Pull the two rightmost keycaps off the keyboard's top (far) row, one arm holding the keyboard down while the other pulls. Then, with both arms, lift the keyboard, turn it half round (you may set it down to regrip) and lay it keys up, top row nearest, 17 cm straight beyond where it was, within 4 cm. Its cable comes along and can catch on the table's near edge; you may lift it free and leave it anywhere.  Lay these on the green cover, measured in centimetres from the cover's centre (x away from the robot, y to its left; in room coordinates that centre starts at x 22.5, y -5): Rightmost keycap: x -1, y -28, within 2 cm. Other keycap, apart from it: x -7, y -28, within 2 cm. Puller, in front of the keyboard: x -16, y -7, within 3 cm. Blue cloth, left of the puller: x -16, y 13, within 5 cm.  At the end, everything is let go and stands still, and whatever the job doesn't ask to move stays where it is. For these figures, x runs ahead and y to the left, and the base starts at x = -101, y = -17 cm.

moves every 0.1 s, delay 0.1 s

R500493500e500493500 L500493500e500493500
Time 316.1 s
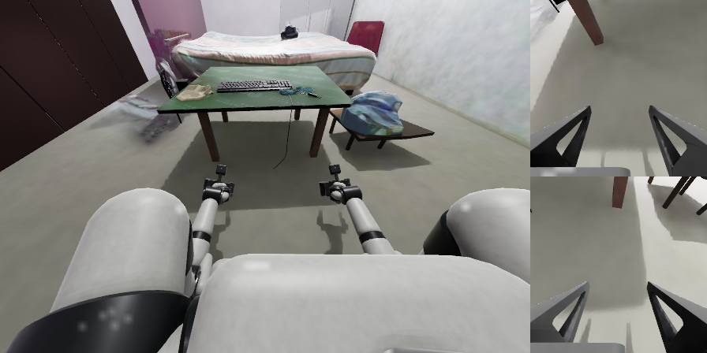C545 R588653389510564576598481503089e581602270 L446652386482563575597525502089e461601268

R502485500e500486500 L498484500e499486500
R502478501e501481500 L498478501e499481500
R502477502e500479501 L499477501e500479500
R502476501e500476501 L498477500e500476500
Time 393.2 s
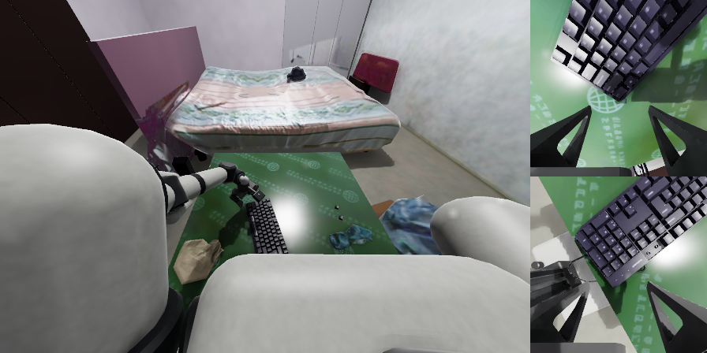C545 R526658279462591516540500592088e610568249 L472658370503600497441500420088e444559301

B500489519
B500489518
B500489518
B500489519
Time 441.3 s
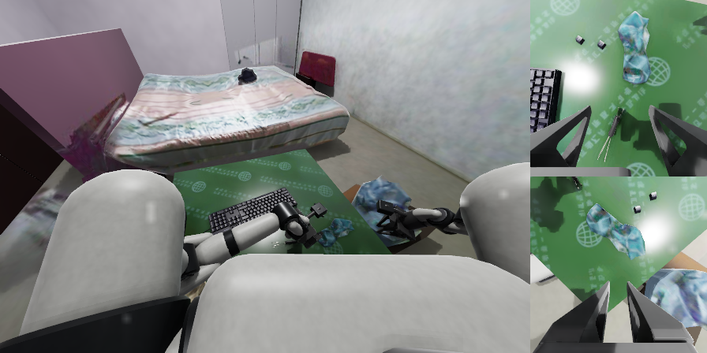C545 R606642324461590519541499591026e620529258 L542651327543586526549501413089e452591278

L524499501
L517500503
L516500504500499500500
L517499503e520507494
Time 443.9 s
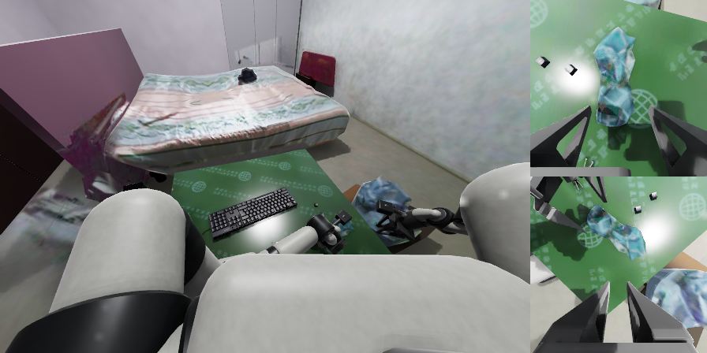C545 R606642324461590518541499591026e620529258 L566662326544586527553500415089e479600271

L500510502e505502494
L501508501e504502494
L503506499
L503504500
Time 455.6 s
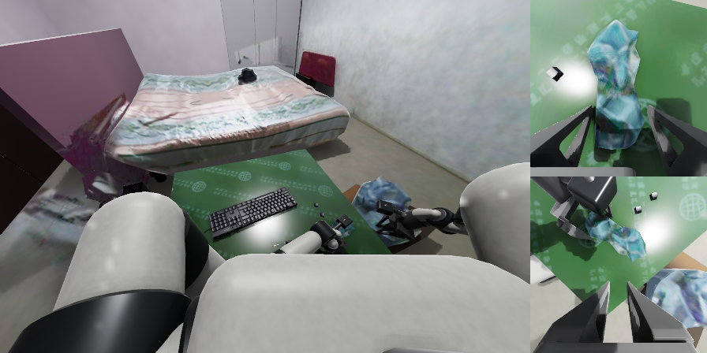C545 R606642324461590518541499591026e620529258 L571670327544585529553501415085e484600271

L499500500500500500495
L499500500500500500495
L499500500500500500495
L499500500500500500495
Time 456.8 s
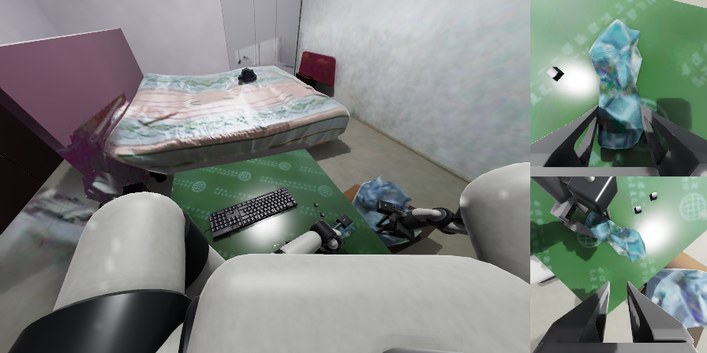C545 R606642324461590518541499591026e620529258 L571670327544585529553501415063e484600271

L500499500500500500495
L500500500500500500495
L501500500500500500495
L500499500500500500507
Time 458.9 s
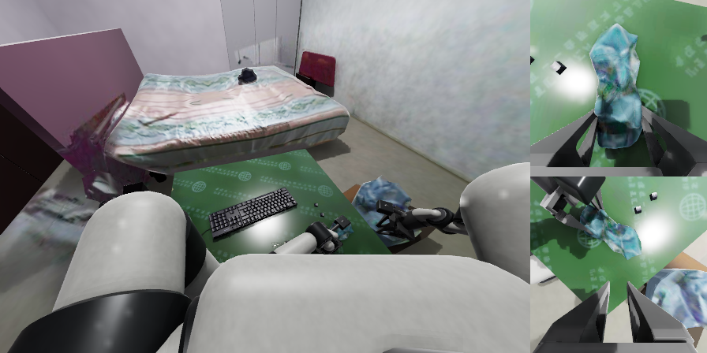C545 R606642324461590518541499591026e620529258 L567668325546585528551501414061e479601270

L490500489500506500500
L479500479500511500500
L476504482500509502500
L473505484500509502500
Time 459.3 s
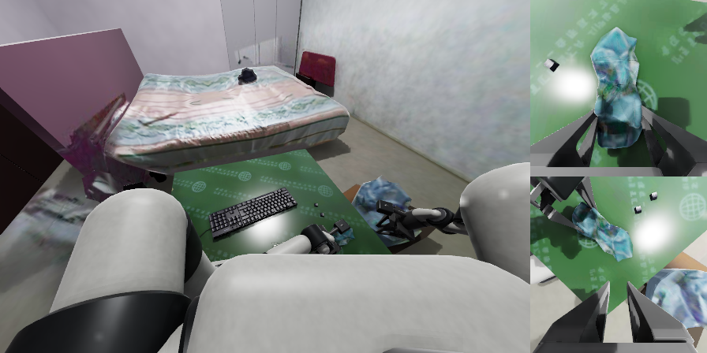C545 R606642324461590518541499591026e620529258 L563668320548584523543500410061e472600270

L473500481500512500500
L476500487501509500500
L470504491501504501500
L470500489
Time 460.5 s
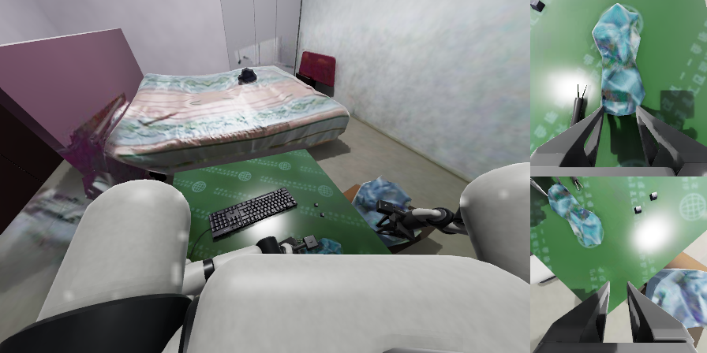C545 R606642324461590518541499591026e620529258 L531669307550585514526501404049e439590266

L469500492500502500495
L475499494500502500495
L470501494500501501495
L469498492501502499495
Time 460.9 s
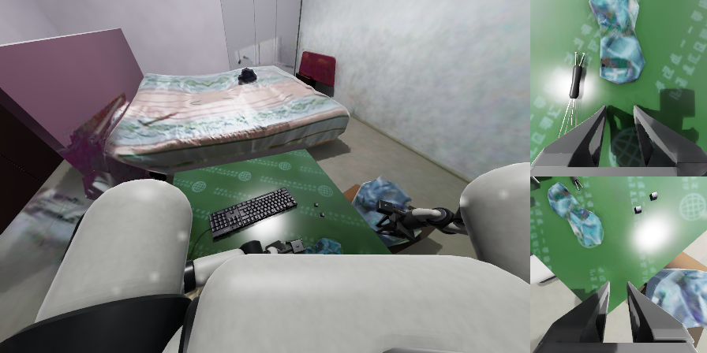C545 R606642324461590518541499591026e620529258 L520669304550586513524500403041e430584264

L474499495501501500495
L469502495500501501495
L470498494500502499495
L473499496501501500495
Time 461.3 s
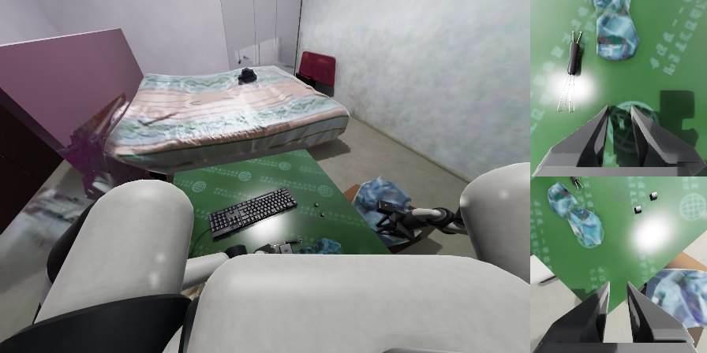C545 R606642324461590518541499591026e620529258 L510669300552585511521500402033e423577262

L469501497501501501495
L469498496501501499495
L472499497500501501495
L468501500500501502495
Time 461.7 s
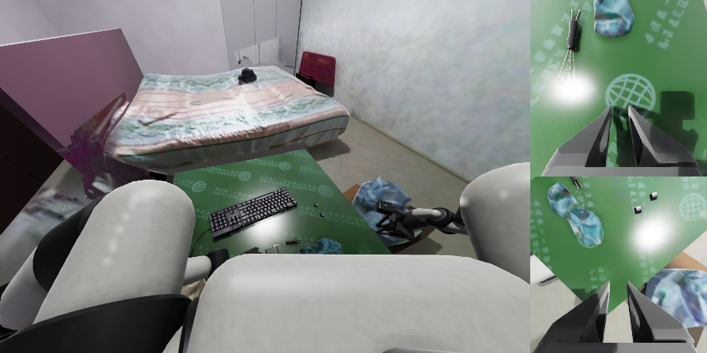C545 R606642324461590518541499591026e620529258 L498669297552585510519500402025e417569260

L469498503501502499495
L471499504501501500495
L466502507501502502495
L467500511501503500495
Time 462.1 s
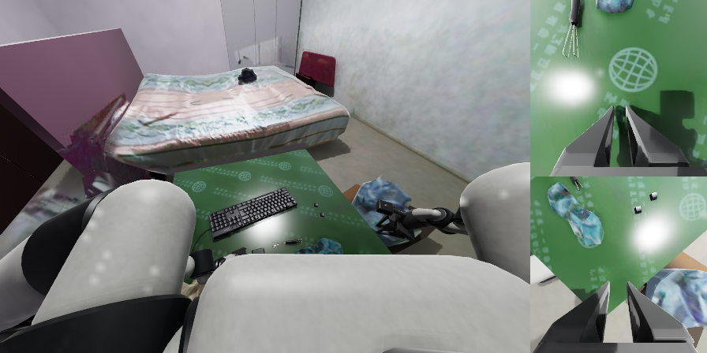C545 R606642324461590518541499591026e620529258 L488669297552585509517500402019e414563259

L472500513501502501495
L470501515501502502495
L476499515501502500495
L475498518501502500495
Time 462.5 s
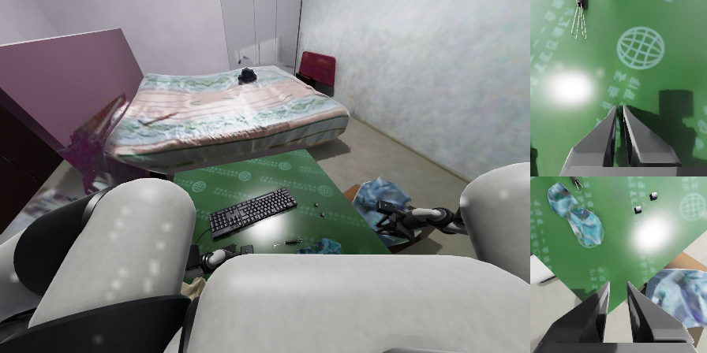C545 R606642324461590518541499591026e620529258 L478669300552585506513499401011e412559260

L477499514501502500495
L482500511
L486500509
L488499508500501500500
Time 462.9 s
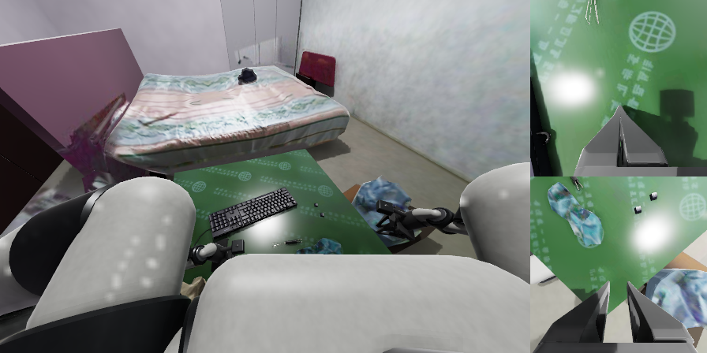C545 R606642324461590518541499591026e620529258 L470669305553585506511500401000e411557261

L490499509
L490499509
L492499507
L493499506
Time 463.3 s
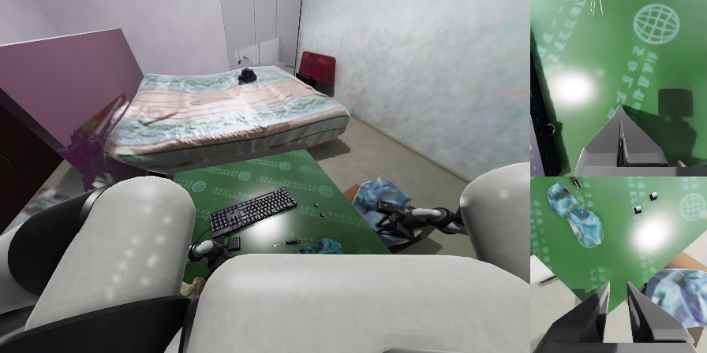C545 R606642324461590518541499591026e620529258 L466669307553585505510500400000e411556261

L494501506
L496502505
L499502503
L501500502
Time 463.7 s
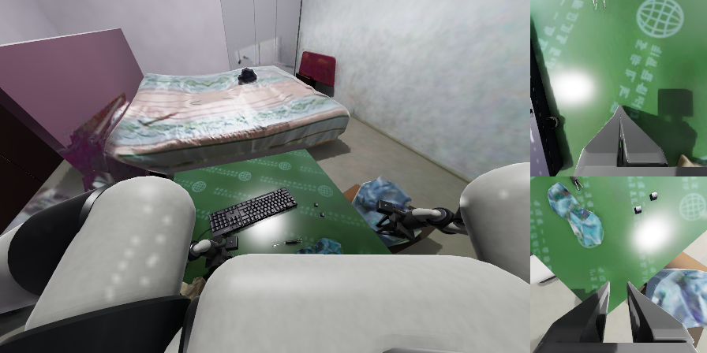C545 R606642324461590518541499591026e620529258 L464670308552585505510500401000e411556261

L501500503
L501500503
L501500503
L501499503
L500499503
hold
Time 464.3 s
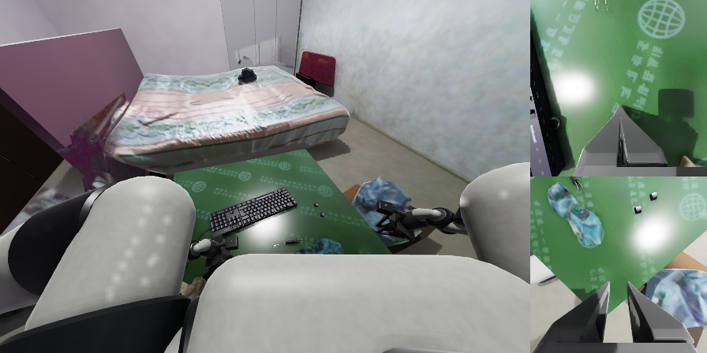C545 R606642324461590518541499591026e620529258 L464670309552585505510500401000e411556261

hold
hold
hold
R488502498500494498510 L500485500
R476505495500488495510 L500470500
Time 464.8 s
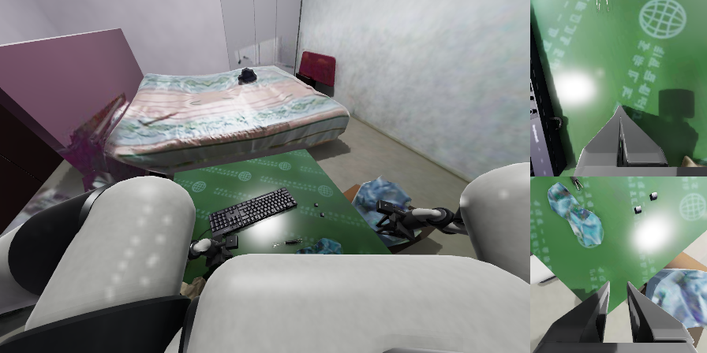C545 R606642324461590518541499591026e620529258 L464670309552585506510500401000e411556261

R478504497500490496506 L499473500
R477505497500490496510 L488475500500499503507
R473507496500487494510 L486471496499498502507
R475505497500491497506 L489477497500499501507
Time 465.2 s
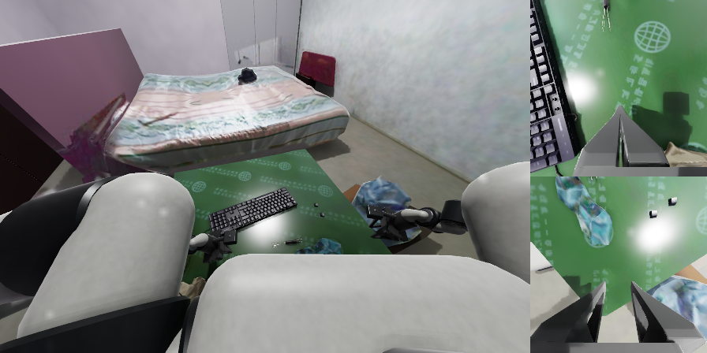C545 R598644322467594511526497597041e620530258 L464659309553584505510500400001e409547261

R474505497500491497511 L478482502500497503520
R475507496500488494510 L472482498499494503519
R477505496499490497506 L477485497499495502511
R473505497499490498511 L475485500500495502518
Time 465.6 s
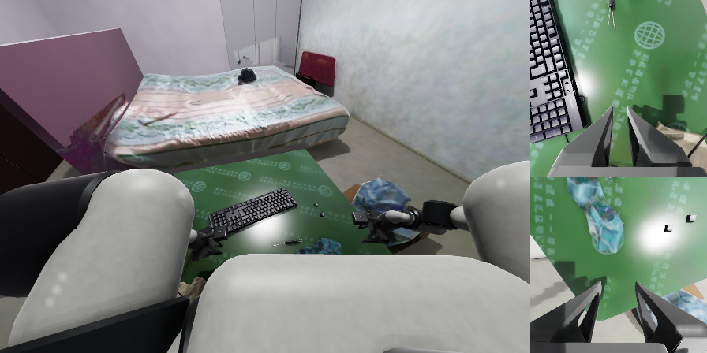C545 R589647320471596507511496599052e620533259 L456652309550586507514499401021e408537260

R474506496500487494511 L473484499500494502518
R475504496500490496506 L476488499500495503510
R472504496500490497510 L474487500500495503518
R474506497500488494510 L472484499500493502518
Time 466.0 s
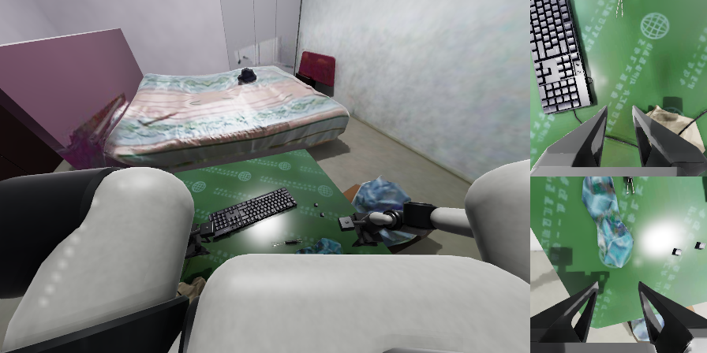C545 R580649318477597502496497600063e619537261 L447646309547587510521500402042e408529258

R476505497500491497506 L475487498500495502510
R474504497500491498511 L474488498499495503518
R479505497500490495510 L475488498499494502518
R477505496499490496506 L475487498500495502510
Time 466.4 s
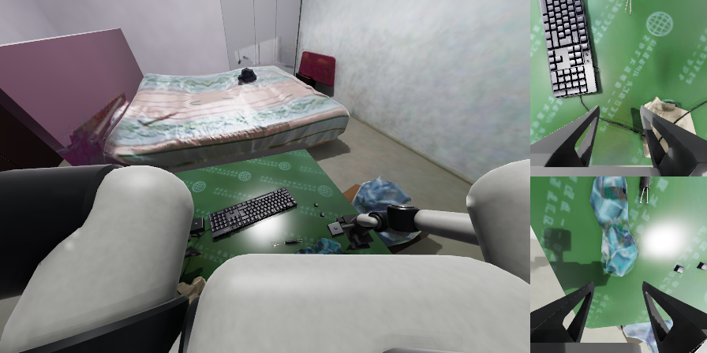C545 R573651317484599499482498598076e618542263 L438641310545588513527500404067e408524257

R481501499500494499500 L482493497499497502500
R488500501500496499511 L488494496499497501518
R489501500500495498511 L488494497499497501518
R487502499500495498506 L486493498499497501510
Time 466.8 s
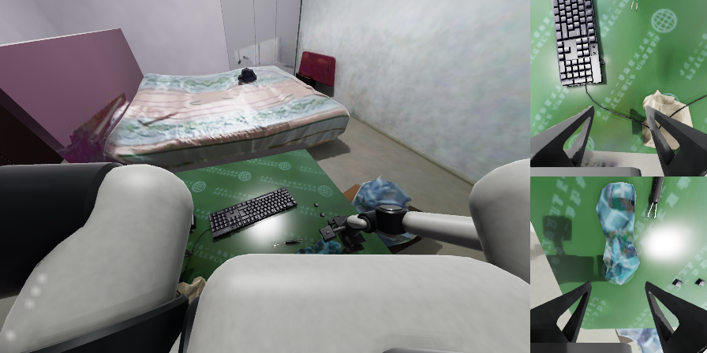C545 R567652316487599497473499596085e617546264 L433639310544589515531501405084e409520256

R488502498500496499500 L487494498
R490501500500496499500 L490495498499498501500
R491500500500496499500 L490495498
R491500500500497499500 L490495499500498501500
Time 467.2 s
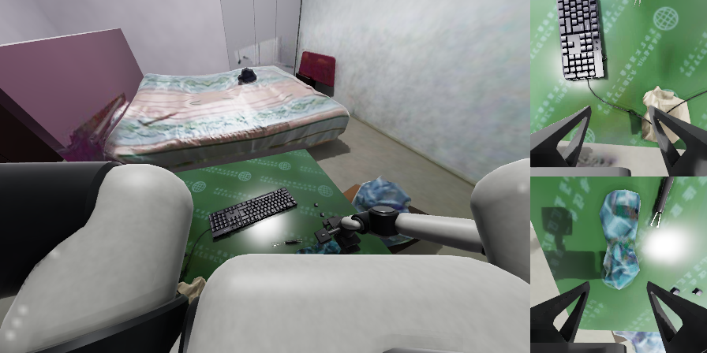C545 R564653315490599496468500595088e616548266 L429637309543589515533500406089e409518255

R492501499500497498500 L489495499500497502500
R492501499 L492496499
R494500500 L495497498
R497499501 L498499498
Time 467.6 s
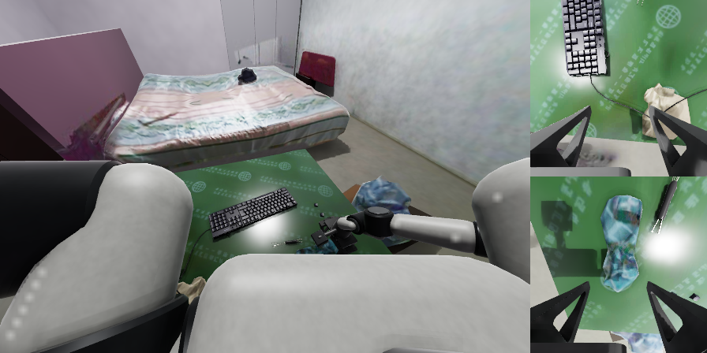C545 R562654315492600496465501594088e616549267 L426635310542590516534501406089e409517255

R498499501 L498499498
R498499501 L499499498
R498499500 L499499498
L498499498
hold
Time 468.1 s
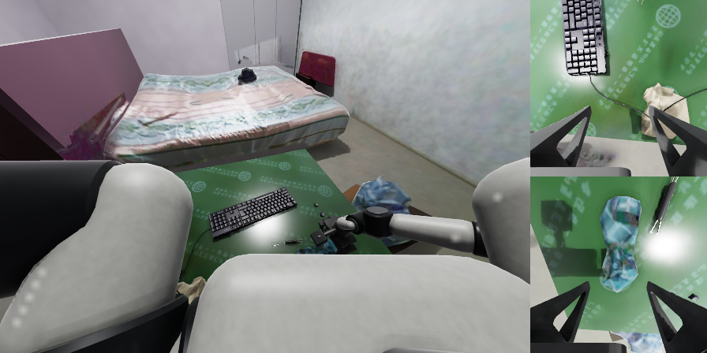C545 R561654315492600496465501594088e615550267 L426635309541590516535500406089e409517254

hold
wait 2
R504509504502500496500
R508519508503501493500
R505515505502501495500
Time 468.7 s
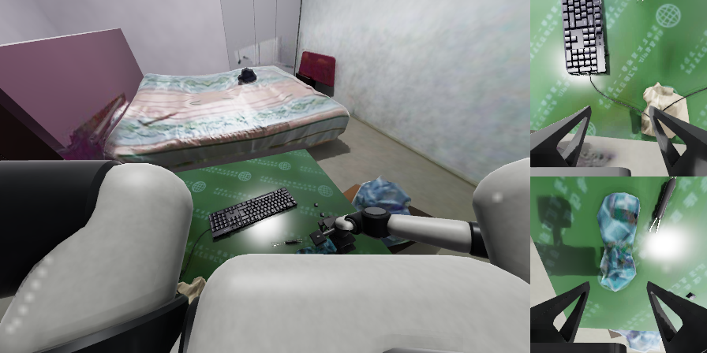C545 R561655317495600498464500593088e615551267 L426635309541590516535500406089e409516254

R503516500
R503518500500500498500
R503519501500500497500
R500510501
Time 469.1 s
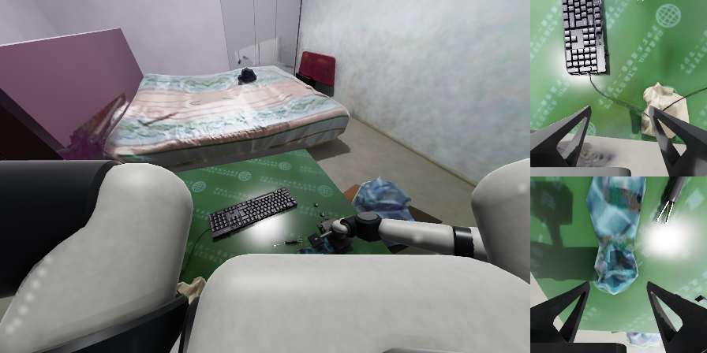C545 R563661318500600499465501594088e613556269 L426635309541590516535500406089e409516254

R501508501
R503510500
R503511499
R501509499
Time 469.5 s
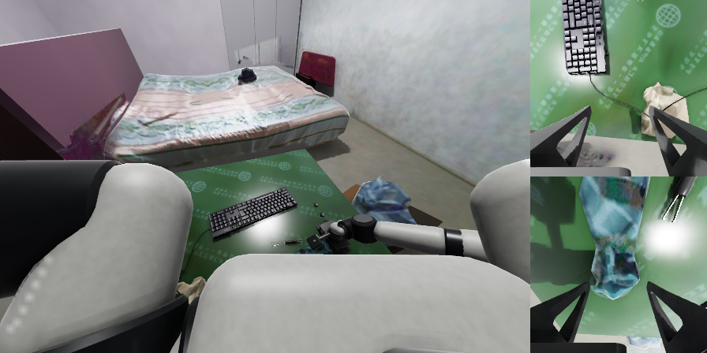C545 R563666318501600499465501594088e611559269 L426635309541590516535500406089e409516254

R500508501
R500508502
R500507502
R500504502
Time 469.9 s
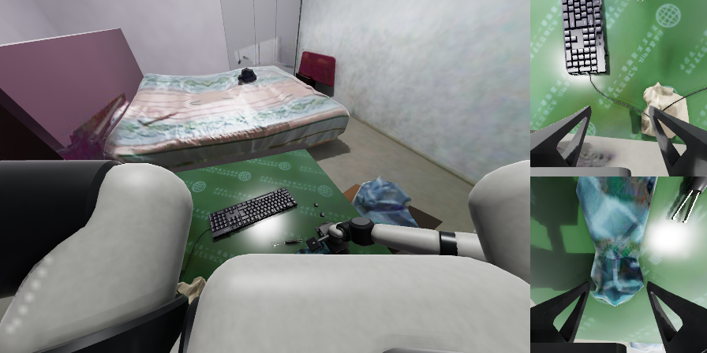C545 R563669317502600499465502594088e611561269 L426635309541590516535500406089e409516254

R501502502
R501501502
R501500502
R501500502
R501500502
hold
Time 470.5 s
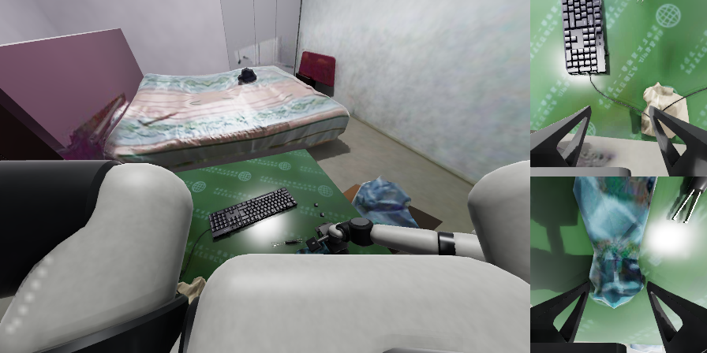C545 R563669318501600499465501594088e610562269 L426635309541590516535500406089e409516254

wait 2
R501501500
R501502500
R500503500
R499502501
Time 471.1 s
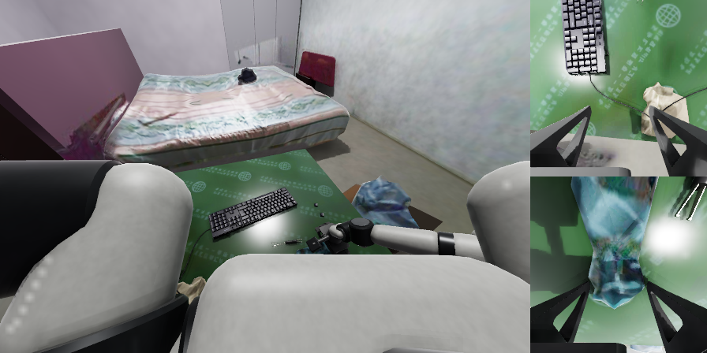C545 R564670318501600499465501594088e610562269 L426635309541590516535500406089e409516254

R498501501
R498502500
R499502501
R499502501
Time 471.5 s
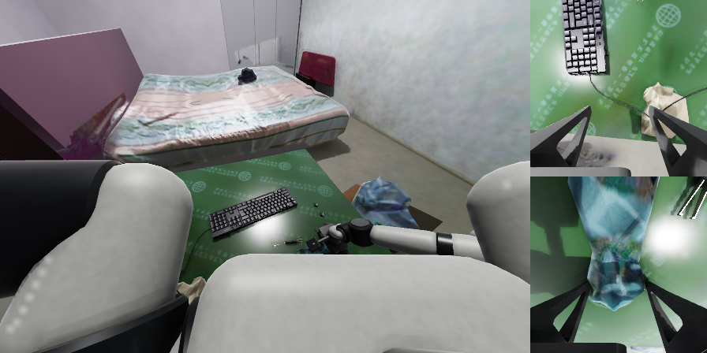C545 R564671318501600499465501594088e610563269 L426635309541590516535500406089e409516254

R500500500
hold
R500499499
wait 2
R500499499500500500495
R499499499500500500495
